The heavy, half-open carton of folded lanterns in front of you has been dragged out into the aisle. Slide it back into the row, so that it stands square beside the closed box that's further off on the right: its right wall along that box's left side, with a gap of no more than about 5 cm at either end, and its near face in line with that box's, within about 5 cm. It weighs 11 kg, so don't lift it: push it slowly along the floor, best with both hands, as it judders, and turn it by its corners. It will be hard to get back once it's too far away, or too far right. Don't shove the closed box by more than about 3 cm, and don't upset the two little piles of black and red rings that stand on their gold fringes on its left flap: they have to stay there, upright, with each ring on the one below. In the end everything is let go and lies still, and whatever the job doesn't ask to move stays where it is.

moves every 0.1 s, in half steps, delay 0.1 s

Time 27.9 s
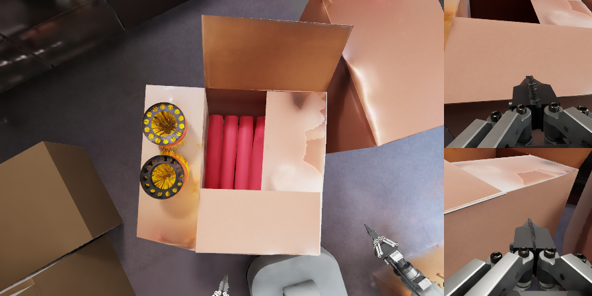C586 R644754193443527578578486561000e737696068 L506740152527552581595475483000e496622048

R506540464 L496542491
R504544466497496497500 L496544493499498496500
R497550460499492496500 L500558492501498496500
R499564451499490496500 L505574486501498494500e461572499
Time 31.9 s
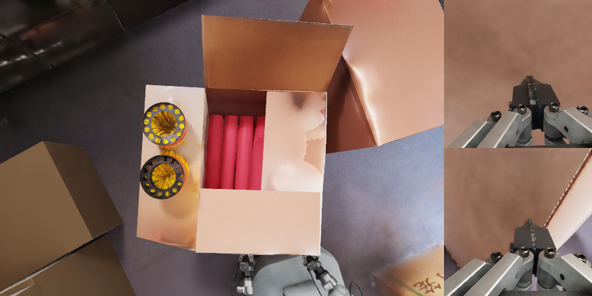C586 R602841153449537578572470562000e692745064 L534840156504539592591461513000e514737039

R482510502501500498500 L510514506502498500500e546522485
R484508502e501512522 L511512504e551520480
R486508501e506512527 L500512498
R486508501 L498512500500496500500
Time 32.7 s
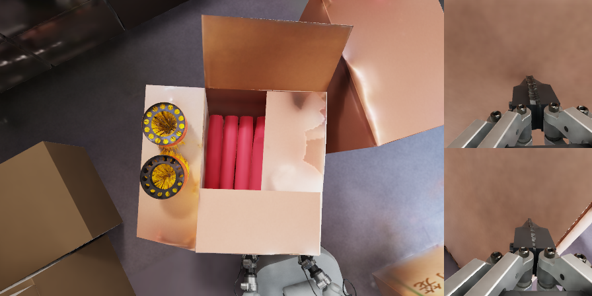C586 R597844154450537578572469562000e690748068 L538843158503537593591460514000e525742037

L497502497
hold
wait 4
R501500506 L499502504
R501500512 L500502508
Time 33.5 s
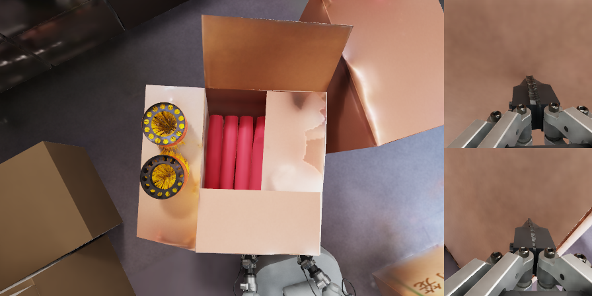C586 R597844154449537578572469562000e690749070 L537844158502538593591460514000e526743036

R499500515 L499500513
R500498516e511504520 L497500515e526510496
R502500516e514504523 L497502513e530510495
R497498513 L490502511
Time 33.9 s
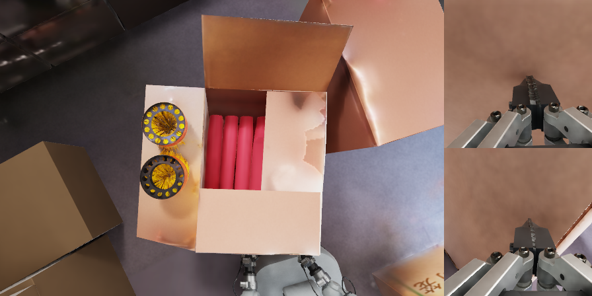C586 R597845157450537578572468562000e691749072 L537844160503538593591460514000e528744037

R498496511 L494498510
R502496510 L501490514
R504494516 L502486516e515502494
R505492521e515500519 L502486516e519504493
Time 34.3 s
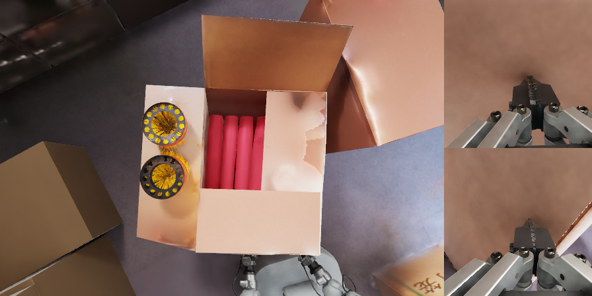C586 R597844159449538578572469562000e693750074 L537844161502539592591461514000e530744036

R508490523e518500523 L503482520
R506488523 L504478526
R509488531 L505474530
R511486537 L506470534
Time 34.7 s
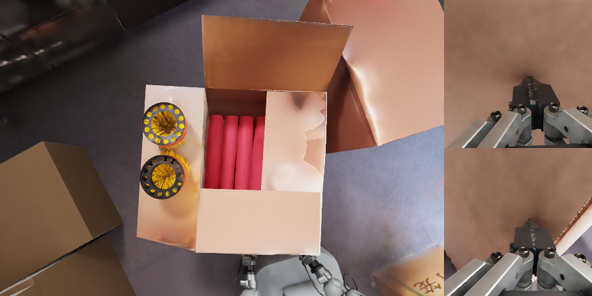C586 R598844160448539576571469564000e695749077 L537844161502541591591461516000e532744035

R514484542 L507468537e513506501
R515482548 L508464541506500499500e515508503
R517480554504506499500 L509460545508498498500
R521478561506506499500 L512456551510500500500
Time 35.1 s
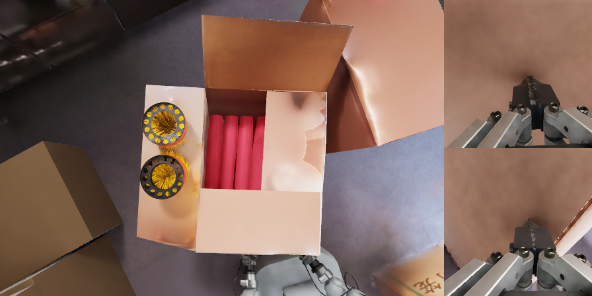C586 R598844160446540574569470566000e697749078 L537844161501543590591462517000e533744034

R522476567506508501500 L513454554510500500500
R525474572509508502500 L514450558512502497500
R527472578509510502500 L515446562514502497500
R528470584508512500500 L516442568514502499500
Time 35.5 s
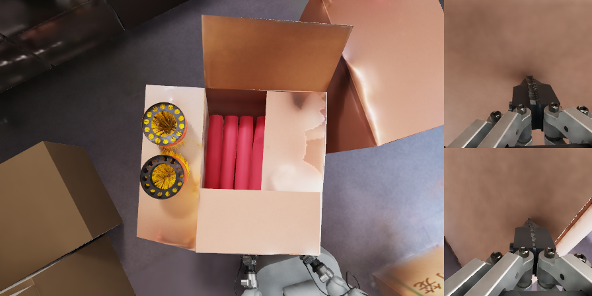C586 R598844159445541573568471568000e698749078 L537844161500544590591462518000e533744033

R532468591510512500500 L517440572514502499500
R533466597511512502500e509504529 L518436576514504499500
R537464602513512501500 L519432582516504498500
R538462608513514501500 L520428586518502500500
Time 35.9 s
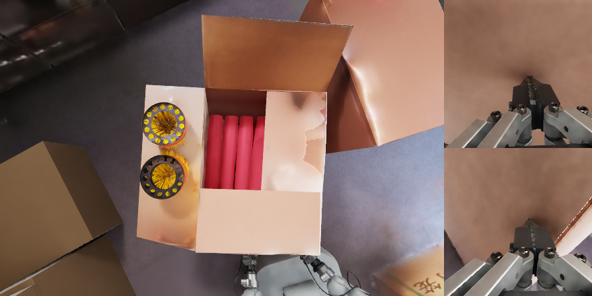C586 R598844160444542571567472569000e699748079 L537844161501546589591462519000e533743033

R500500500500500500500 L500500500500500500500
R500500500 L500500500
R500500502 L501490514
hold
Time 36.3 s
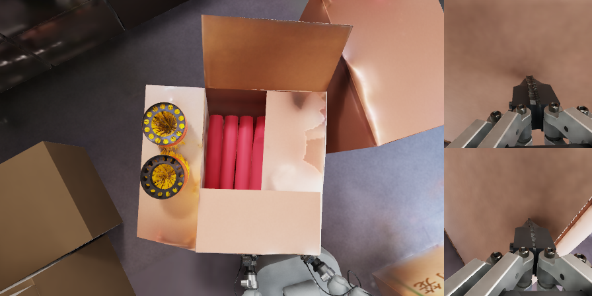C586 R598844160444542571567472569000e700748080 L537844160501546589591462519000e532743032

L499502496
hold
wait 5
R499498502504508501500 L499500504508502500500
R497498503508516500500 L498500509515502501500
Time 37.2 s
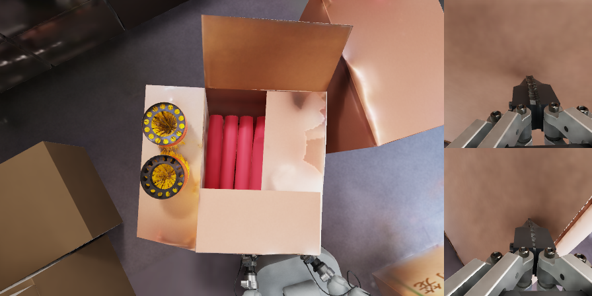C586 R598844160446541573568471567000e698749079 L537844160501543590591461517000e533743033

R494498501508516500500 L494508508510500500500
R494498501507512502500 L494506510506500501500
R495498505502506501500 L495498514
R498496511 L501494514
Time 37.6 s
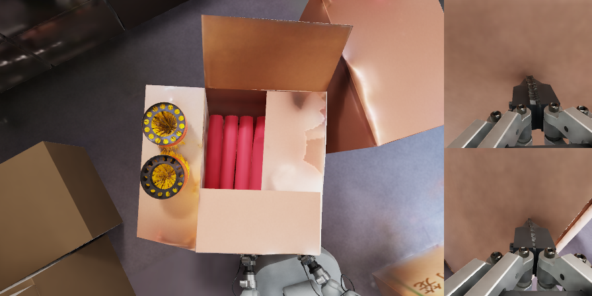C586 R598844160452538579574468559000e693750076 L536844161501538592591461515000e534745035

R508490525502502500500e511502520 L505486519504502499500e519506502
R513486538506504501500e510504524 L509476529508502498500e521510503
R518482551508506500500 L511468537510500498500
R523478562508510500500 L513460546510502500500
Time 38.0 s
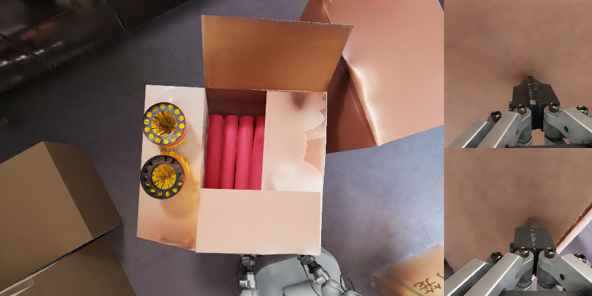C586 R598844160452538579574468560000e694750078 L536844161501538592591460515000e537746035

R526476566508510500500 L514460548512502499500
R526476568510510500500 L514458550512502499500
R527474572511512502500 L516456552512502499500
R530474573511512502500 L517452554514504499500
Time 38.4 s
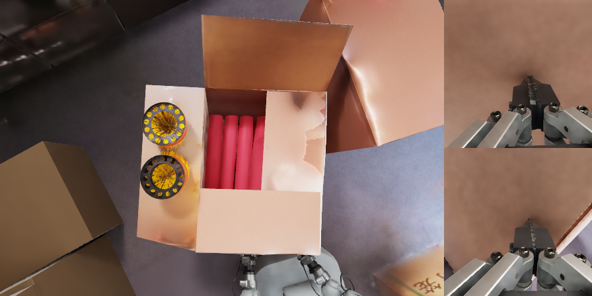C586 R598844160452538579573468560000e694750078 L536844161501538592591461515000e537746035

R531472577511512502500e507506529 L517450555514504497500e517512512
R532470581511514502500e507506531 L518448557514504499500e519512512
R534470584512514499500 L516446560516502498500
R535468588512514499500 L519444563516504498500
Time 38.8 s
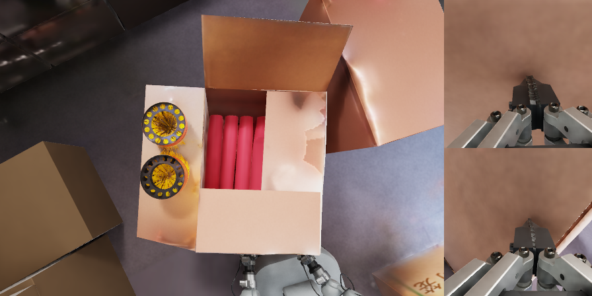C586 R598844160452538579574469560000e695751080 L536844161501538592591460515000e539746034

R536466592513514501500 L520442565516504498500
R539466596515514501500 L520440567516504498500
R540464597515514501500 L521438569518504498500
R500500500500500500500 L500500500500500500500
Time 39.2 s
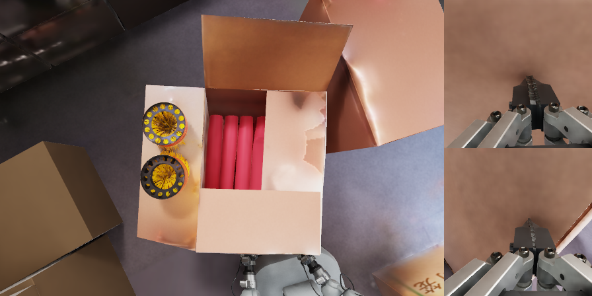C586 R598844160452538579574468560000e695751080 L536844161502538592590460515000e539746034

L500500500
R500500500 L500492510
hold
hold
